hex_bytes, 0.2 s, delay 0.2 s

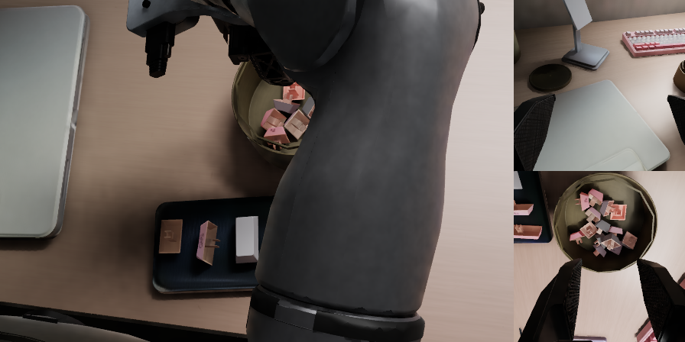R -121 595 298, 0 100 -2, 3 2 100, 40. L -459 518 231, 51 26 82, 86 -3 -52, 82. Camera 708, -22 92 32, 97 23 0

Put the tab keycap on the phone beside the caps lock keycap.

8087FB7F680080080084B800800800800800800000
